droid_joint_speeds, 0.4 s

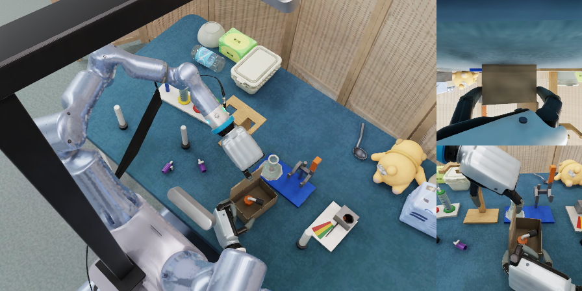R joints 21 -115 -3 -61 -123 66 -95, 269 -48 44, 94 -1 -34, 1 100 0, 83, tips 4 52 133, 5 151 140, -7 87 84, -25 86 81, -44 91 80. L joints -55 -84 -48 -73 33 -45 108, 344 22 143, 10 5 -99, -18 -98 -7, 91, tips -1 41 137, -2 150 145, 11 83 87, 29 84 82, 48 90 80. Camera -112 -302 1196, 38 34 -86, 67 -74 0

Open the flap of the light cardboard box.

[0.00, 0.00, 0.00, 0.00, 0.00, 0.00, 0.00, 0.27, 0.000, 0.000, 0.000, 0.000, 0.000, 0.000, 0.000, 0.000, 0.000, 0.000, 0.000, 0.000, 0.000, 0.000, 0.000, 0.10, -0.06, -0.02, 0.14, 0.00, -0.13, 0.16, 0.60, 0.002, 0.049, 0.000, 0.006, -0.056, 0.000, 0.000, 0.000, 0.000, 0.000, 0.000, 0.000, 0.000, 0.000, 0.000]
